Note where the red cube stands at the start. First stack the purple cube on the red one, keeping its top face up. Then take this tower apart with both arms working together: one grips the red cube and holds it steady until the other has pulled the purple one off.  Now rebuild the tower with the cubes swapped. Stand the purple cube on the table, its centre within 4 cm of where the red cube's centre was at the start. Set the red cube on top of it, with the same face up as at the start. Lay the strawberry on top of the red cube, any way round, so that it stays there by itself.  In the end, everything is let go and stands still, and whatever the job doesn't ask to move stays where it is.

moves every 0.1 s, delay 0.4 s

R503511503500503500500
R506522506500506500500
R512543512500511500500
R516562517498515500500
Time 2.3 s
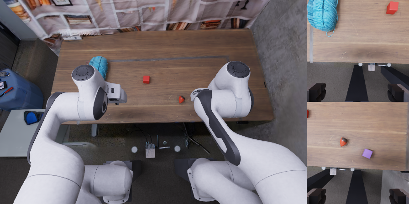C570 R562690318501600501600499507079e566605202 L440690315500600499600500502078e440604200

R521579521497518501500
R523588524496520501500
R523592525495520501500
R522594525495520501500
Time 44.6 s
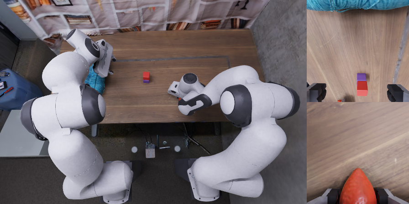C570 R541763347500600499410501543040e572619291 L435720384547588494511500599077e432616284

R500500500500500500490
R500500500500500500495
R500500500500500500495
R500500500500500500495
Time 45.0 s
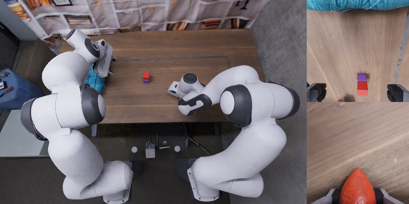C570 R541763347500600499410501543034e572619291 L435720384548588494511500599077e432616284

R500500500500500500505
hold
hold
R496489503
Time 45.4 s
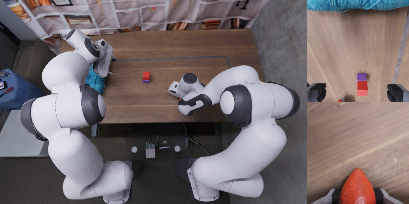C570 R541763347500600499410501543034e572619290 L435720384548588494511500599077e432616284

R493478505
R486459509
R482444511
R472434517
R465430521
R452441530
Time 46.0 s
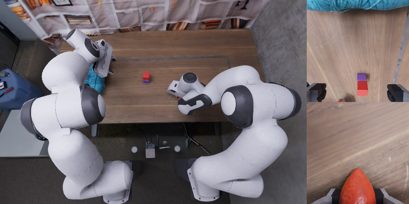C570 R539760348500600500410500543034e572618289 L435720384548588494511500599077e432616284

R442454537
R433474543498499502500
R426491547497501503500
R420504550495501504500
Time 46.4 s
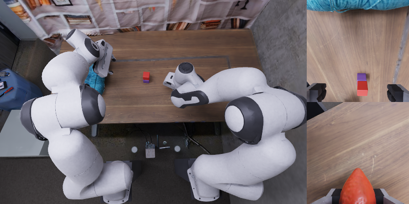C570 R531741353501600501410501544034e570611280 L435720384548588494511500599077e432616284

R419514553495501504500
R425520554495501503500
R432523552495501502500
R444528544495501502500
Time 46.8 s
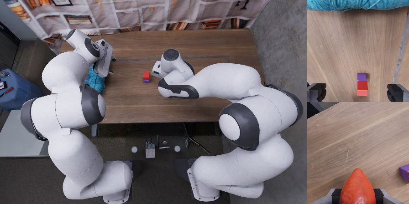C570 R514728363503600505410501543034e564611279 L435720384548588494511500599077e432616284

R454530537496500501500
R469531526496500501500
R480530518497500500500
R488524512
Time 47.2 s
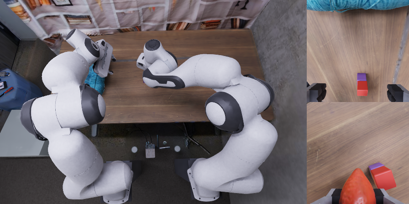C570 R493728376501600503410499543034e558620292 L435720384548588494511500599077e432616284

R491517508
R492512506
R491509505
R491509504
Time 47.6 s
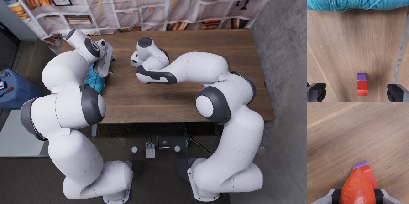C570 R485735382500600502410499543034e554629299 L435720384548588494511500599077e432616284

R492509504
R494508503
R497505503
R500501502
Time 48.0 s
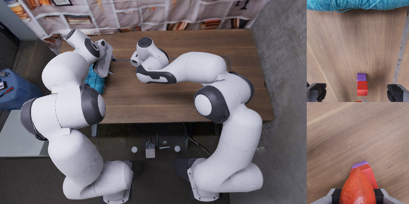C570 R485736383500600502410499543034e553631300 L435720384548588494511500599077e432616284

R501498501
R502497500
R501497498
R501498498
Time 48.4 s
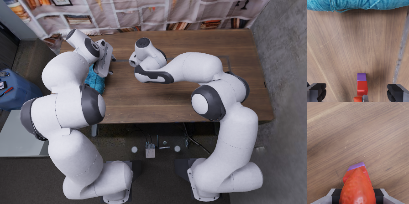C570 R483738384500600500410500543034e552634302 L435720384548588494511500599077e432616284

R501498497
R501498497
R501498497
R501498497
R501498497
R501498498
R501498497
R501498497
R501498497
R501499498
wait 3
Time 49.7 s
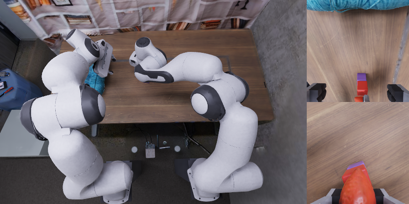C570 R483738384500600500410500543034e552634302 L435720384548588494511500599077e432616284

hold
hold
R501503502
R501505504
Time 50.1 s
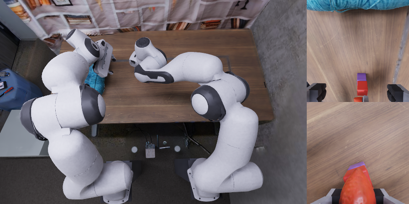C570 R483738383501600500410500543034e552633302 L435720384548588494511500599077e432616284

R501506504
R501508505
R501511506
R500511507
R500511506
R498511506
R497510506
R497510506
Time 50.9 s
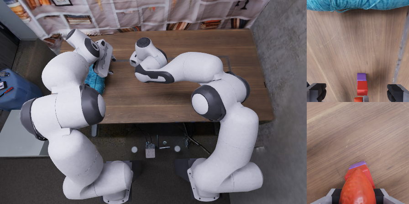C570 R484738384501600500410501543034e552633302 L435720384548588494511500599077e432616284

R497510506
R497509506
R497507507
R497504507
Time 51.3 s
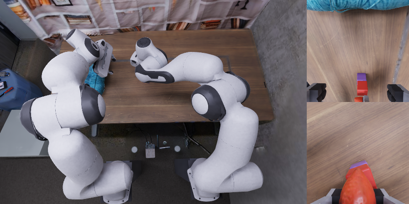C570 R484739384501600500410501543034e552634302 L435720384548588494511500599077e432616284

R497501505
R498500503
R498500501
R499502500
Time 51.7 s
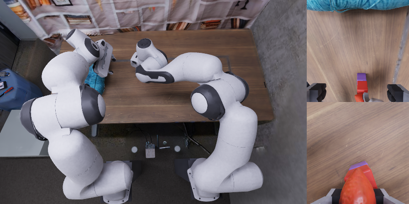C570 R484741384500600499410500543034e552635303 L435720384548588494511500599077e432616284

R500504499
R500506499
R501508499
R501510499
